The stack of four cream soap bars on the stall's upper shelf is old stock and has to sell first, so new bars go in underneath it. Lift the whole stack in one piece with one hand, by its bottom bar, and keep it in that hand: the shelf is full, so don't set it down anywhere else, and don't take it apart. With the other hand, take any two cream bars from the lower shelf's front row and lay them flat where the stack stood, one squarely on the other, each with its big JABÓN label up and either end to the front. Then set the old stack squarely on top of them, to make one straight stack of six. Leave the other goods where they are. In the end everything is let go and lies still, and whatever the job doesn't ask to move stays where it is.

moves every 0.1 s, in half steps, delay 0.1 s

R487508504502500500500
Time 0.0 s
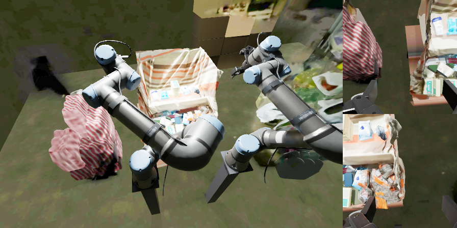C548 R608649466491588546598501518088 L429642434489586550598502519088

R474516508504500501500
R441536517510500502500
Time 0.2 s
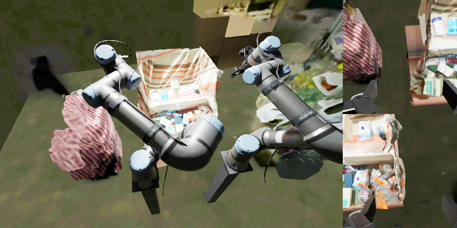C548 R607650466491588546598501518088 L429642434489586550598502519088

R417550523514500502500
R392566532518498503500
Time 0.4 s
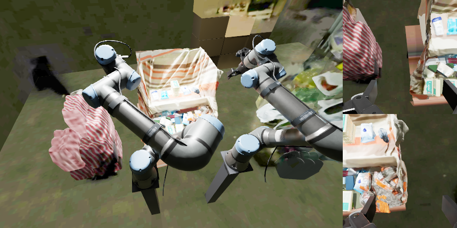C548 R601653468491587549598500518088 L429642434489586550598502519088

R385570535519498505500
R379576536519498505500
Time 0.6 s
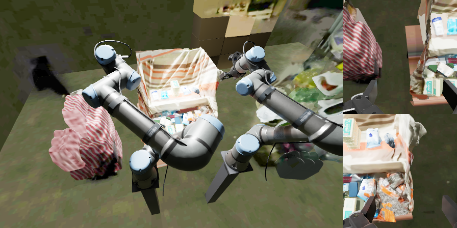C548 R591659471489583554598500519088 L429642434489586550598502519088

R377578535520500503500
R377578535520500503500
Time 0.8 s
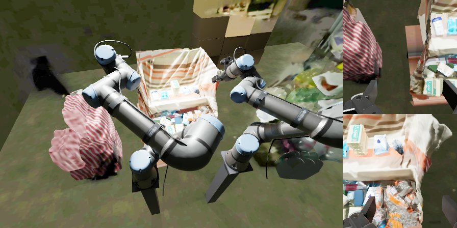C548 R580666474487580559598501519088 L429642434489586550598502519088

R379578536520500503500
R379578538520500503500
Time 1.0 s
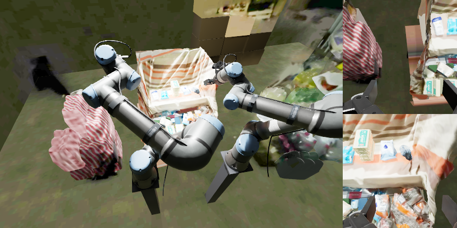C548 R569672477487575564598501519088 L429642434489586550598502519088

R379578538520500503500
R380580540520498503500
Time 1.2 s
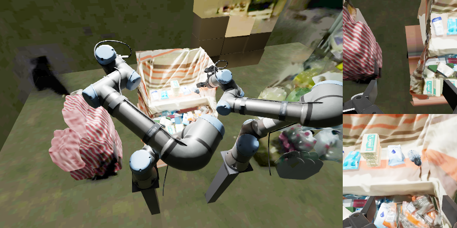C548 R557679481486571569598501519088 L429642434489586550598502519088

R384584543520498503500
R393590552520500501500
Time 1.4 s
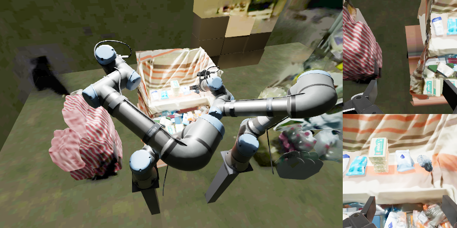C548 R546686485484566574598501520088 L429642434489586550598502519088

R400594557520500503500
R413598567520500503500
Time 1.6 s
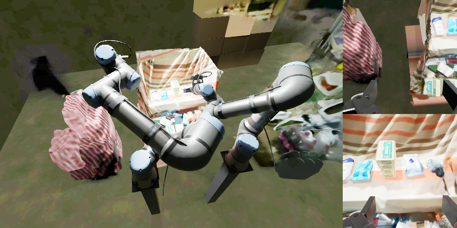C548 R537695489484561578598501520088 L429642434489586550598502519088

R418598572520498503500
R432602583520500503485
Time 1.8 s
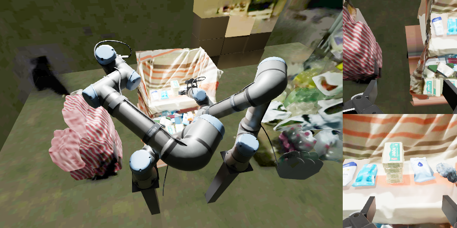C548 R528703496483556581598501520088 L429642434489586550598502519088

R442604588518500503485
R458598589516500502486
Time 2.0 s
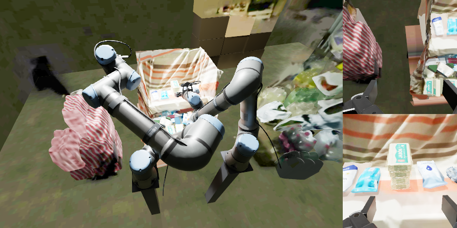C548 R522712503482550585598501521080 L429642434489586550598502519088

R467592584516500502500
R482568562512500502500
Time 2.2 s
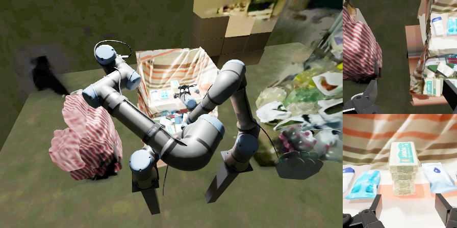C548 R518721511481545587598500521073 L429642434489586550598502519088

R489550543508500501500
R497520520
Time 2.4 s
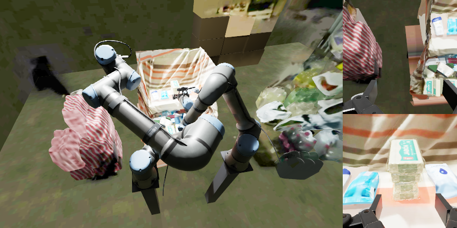C548 R516727517481542589598500521073 L429642434489586550598502519088

R499510508
hold
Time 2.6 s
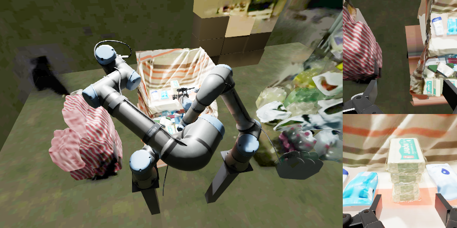C548 R516729519481541589598500521073 L429642434489586550598502519088

hold
R498508510
R495514517
R492532541
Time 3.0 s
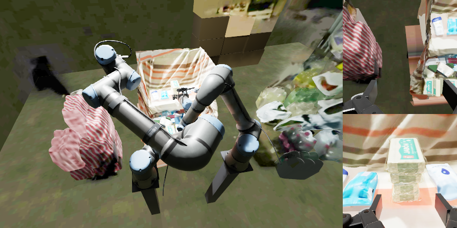C548 R516729519481541589598500521073 L429642434489586550598502519088

R487542555
R487550569
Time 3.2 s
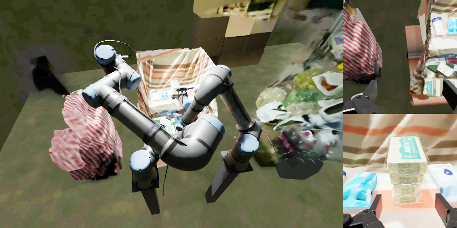C548 R515732523481541589598500521073 L429642434489586550598502519088

R485550569
R487548567
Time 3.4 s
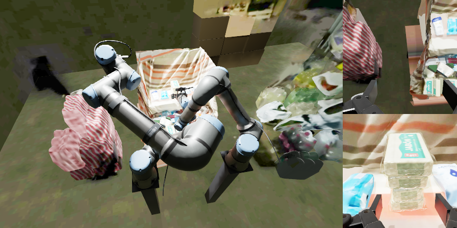C548 R514736529481541589598500521073 L429642434489586550598502519088

R486544565
R490536553
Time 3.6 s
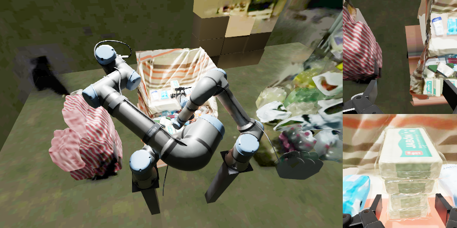C548 R512740535481541589598500521073 L429642434489586550598502519088

R491530543
R495522532
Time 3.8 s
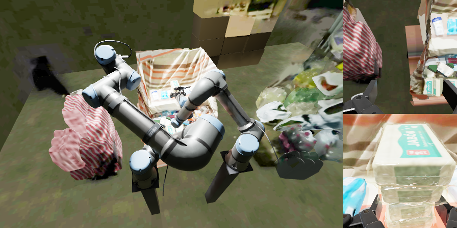C548 R511743540481541589598500521073 L429642434489586550598502519088

R496518528
R498512516500500498463
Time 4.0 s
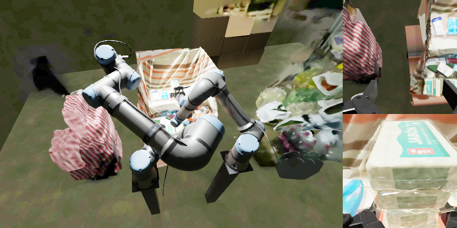C548 R511745543481541589598500521073 L429642434489586550598502519088

R499508506500500498463
R500506500500500500464
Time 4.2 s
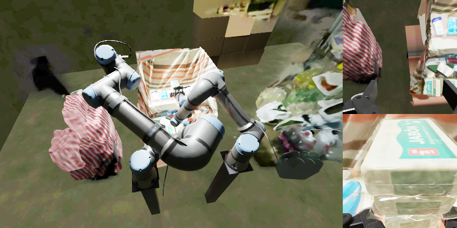C548 R511745545481541589598500521065 L429642434489586550598502519088

R500504500500500500478
R500504500500500500478
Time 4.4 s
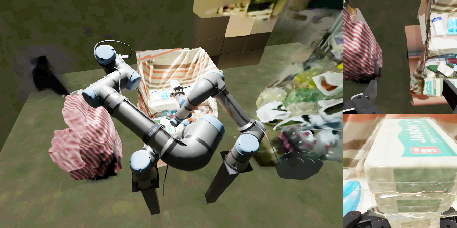C548 R511745545481541589598500521058 L429642434489586550598502519088

R500504498498498500478
R500504498
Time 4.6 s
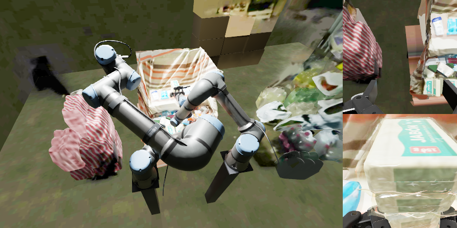C548 R511745545481541589598500521058 L429642434489586550598502519088

R500504498
R500504500
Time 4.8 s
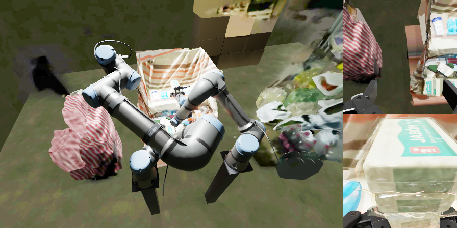C548 R511745545480541589598501521058 L429642434489586550598502519088

R500504500
R500496500
R500486500
R500478498
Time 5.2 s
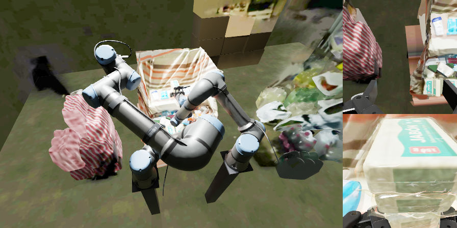C548 R511745545480541589598500521058 L429642434489586550598502519088

R500468500
R500474502
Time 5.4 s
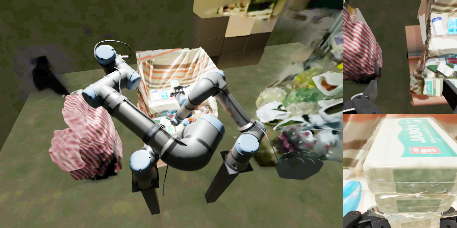C548 R511744544480542589598500522058 L429642434489586550598502519088

R498482502
R500490502
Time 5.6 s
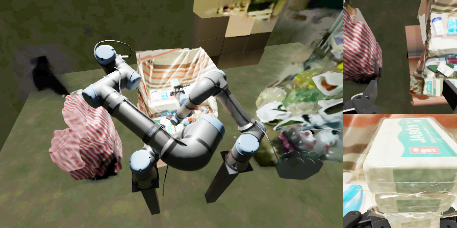C548 R511743544480542589598500522058 L429642434489586550598502519088

R500490502
R500490502
R500490500
R500492500
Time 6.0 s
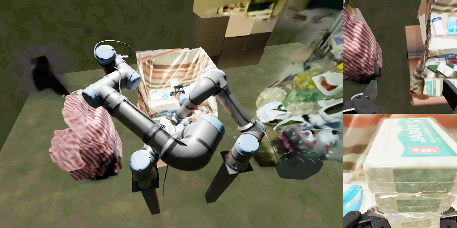C548 R511742544480542589598500522058 L429642434489586550598502519088

R500494500
hold
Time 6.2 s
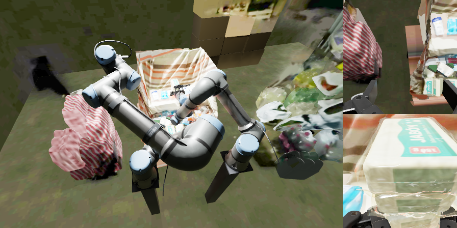C548 R511742544480542589598500522058 L429642434489586550598502519088

hold
hold
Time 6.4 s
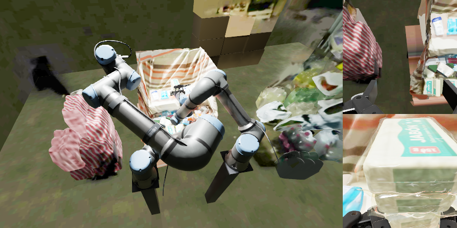C548 R511742544480541589598500522058 L429642434489586550598502519088

hold
R500490498 L510512502500500500484
R500480498 L522526501500500500484
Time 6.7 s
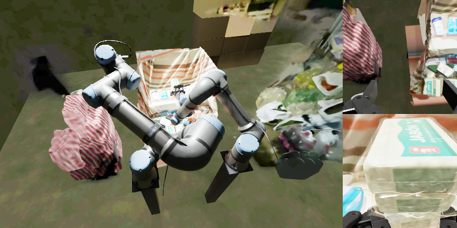C548 R511741544480541589598500521058 L429643434489586550598502519087

R501458494 L548556505500498502486
R502444490 L568578507
